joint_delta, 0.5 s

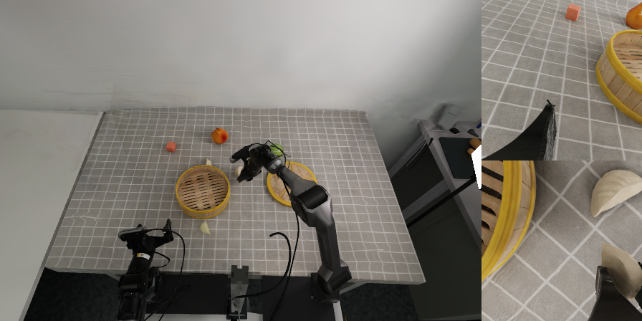R joints 32 125 -102 3 59 -12, 413 -40 56, 15 14 -98, 66 -75 0, 21. L joints 2 0 1 -5 26 -8, 172 297 119, 92 0 -40, 10 -97 22, 100. Camera -163 18 1023, 56 -2 -83, 0 -100 3

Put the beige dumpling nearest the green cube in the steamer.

R691514376449576713497
